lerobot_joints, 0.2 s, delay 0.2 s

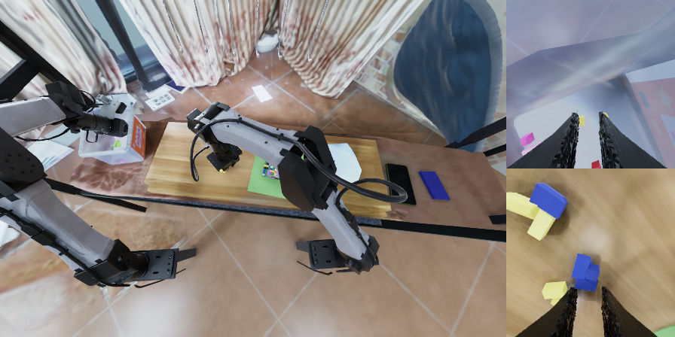R joints 49 143 126 -74 0 10, 309 48 15, -3 -2 -100, 62 -78 0, 24. L joints 22 129 96 -34 16 34, 492 462 14, 44 -13 -89, -27 -96 1, 20. Camera 60 -23 555, 40 -4 -92, -5 -100 2
{"right_j1.pos": 48.7, "right_j2.pos": 142.8, "right_j3.pos": 125.5, "right_j4.pos": -74.4, "right_j5.pos": -0.3, "right_j6.pos": 10.2, "right_grip.pos": 26, "left_j1.pos": 22.2, "left_j2.pos": 129.0, "left_j3.pos": 95.8, "left_j4.pos": -34.4, "left_j5.pos": 16.1, "left_j6.pos": 34.1, "left_grip.pos": 22}

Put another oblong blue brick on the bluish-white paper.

{"right_j1.pos": 49.0, "right_j2.pos": 142.8, "right_j3.pos": 125.9, "right_j4.pos": -73.0, "right_j5.pos": 0.3, "right_j6.pos": 10.4, "right_grip.pos": 25, "left_j1.pos": 22.2, "left_j2.pos": 129.0, "left_j3.pos": 95.8, "left_j4.pos": -34.4, "left_j5.pos": 16.1, "left_j6.pos": 34.1, "left_grip.pos": 22}
